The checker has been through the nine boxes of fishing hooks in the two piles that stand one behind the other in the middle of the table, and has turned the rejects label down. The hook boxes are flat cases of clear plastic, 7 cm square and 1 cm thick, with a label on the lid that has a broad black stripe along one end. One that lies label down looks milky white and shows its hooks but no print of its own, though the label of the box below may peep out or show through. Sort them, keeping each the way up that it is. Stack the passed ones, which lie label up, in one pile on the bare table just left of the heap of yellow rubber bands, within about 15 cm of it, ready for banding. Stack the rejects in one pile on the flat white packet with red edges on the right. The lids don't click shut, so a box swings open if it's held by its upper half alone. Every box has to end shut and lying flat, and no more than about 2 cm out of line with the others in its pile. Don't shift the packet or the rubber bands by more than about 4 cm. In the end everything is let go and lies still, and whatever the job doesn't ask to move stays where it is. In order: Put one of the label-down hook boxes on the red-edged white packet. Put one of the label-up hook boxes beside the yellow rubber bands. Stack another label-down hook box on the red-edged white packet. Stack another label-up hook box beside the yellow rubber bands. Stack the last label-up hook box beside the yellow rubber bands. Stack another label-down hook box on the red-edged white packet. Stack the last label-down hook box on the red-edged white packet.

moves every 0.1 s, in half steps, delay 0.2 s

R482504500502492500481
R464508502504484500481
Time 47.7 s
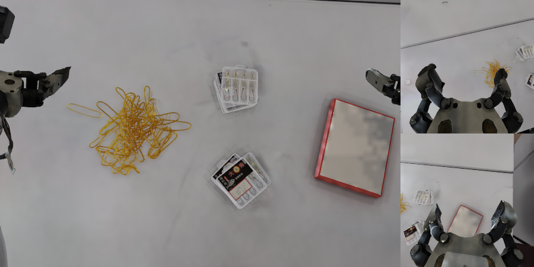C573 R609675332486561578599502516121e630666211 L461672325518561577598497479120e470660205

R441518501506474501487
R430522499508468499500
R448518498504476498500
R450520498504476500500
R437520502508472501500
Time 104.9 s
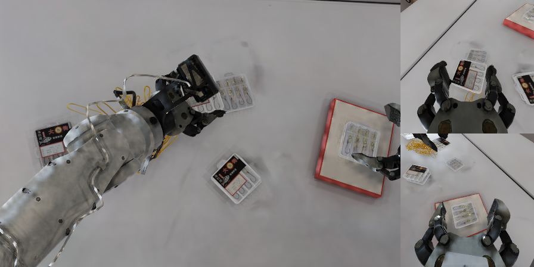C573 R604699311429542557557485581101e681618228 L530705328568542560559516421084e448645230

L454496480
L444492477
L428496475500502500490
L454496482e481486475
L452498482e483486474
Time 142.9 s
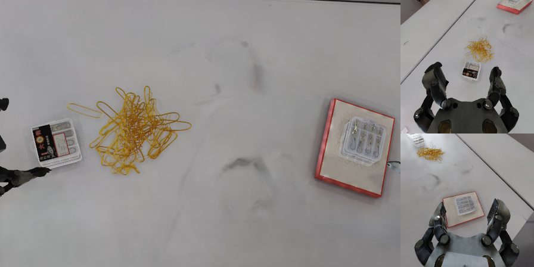C573 R612685305430543557556485581101e685601222 L464685299571542557556516419101e420596213

hold
hold
hold
hold
hold
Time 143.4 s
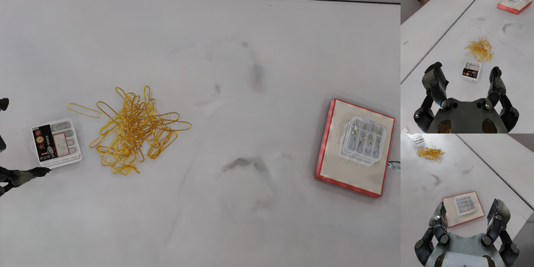C573 R612685305430543557556485581101e685601222 L464685299571542557556516419101e420596213

done
